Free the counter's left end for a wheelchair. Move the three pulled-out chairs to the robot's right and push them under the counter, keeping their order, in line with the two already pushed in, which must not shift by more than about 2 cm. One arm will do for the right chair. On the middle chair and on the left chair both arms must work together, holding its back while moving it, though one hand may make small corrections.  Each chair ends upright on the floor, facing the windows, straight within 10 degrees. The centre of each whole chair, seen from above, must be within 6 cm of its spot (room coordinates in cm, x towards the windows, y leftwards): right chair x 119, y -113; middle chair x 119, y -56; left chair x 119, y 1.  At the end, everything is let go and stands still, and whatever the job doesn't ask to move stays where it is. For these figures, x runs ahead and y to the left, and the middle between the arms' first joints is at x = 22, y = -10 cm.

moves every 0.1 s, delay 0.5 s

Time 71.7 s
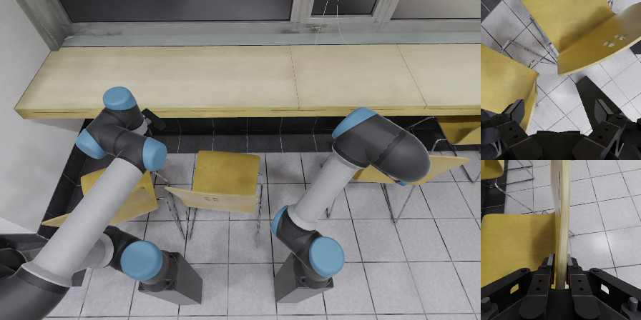C557 R682756419558581504488513402012 L416696385500600502574502433085

R508501512
R508501513
R507501513
R507500513
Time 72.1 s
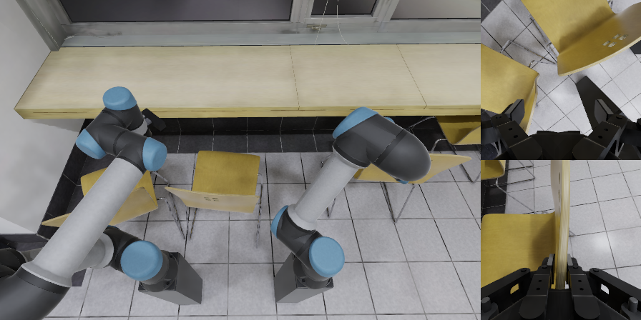C557 R683756421558581504489513401012 L416696385500600502574502433085

R507500512
R508500512
R508500512
R508501512
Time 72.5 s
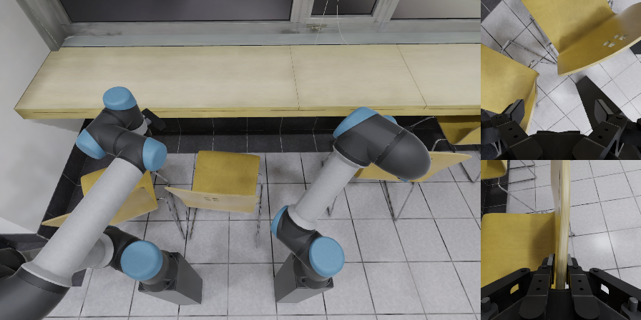C557 R685756424558582504489513401012 L416696385500600502574502433085

R508501513
R507501513
R507500513
R507500513
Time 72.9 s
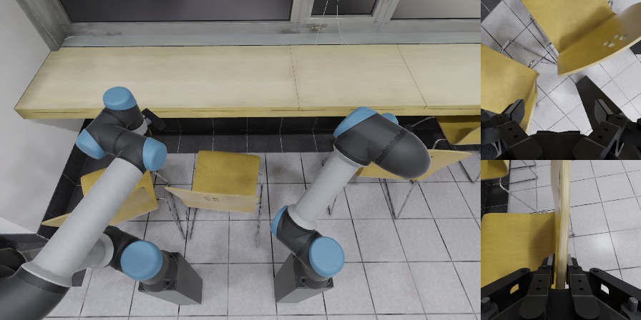C557 R687756427558582504489513401012 L416696385500600502574502433085

R507500512
R507501512
R507501512
R508501513
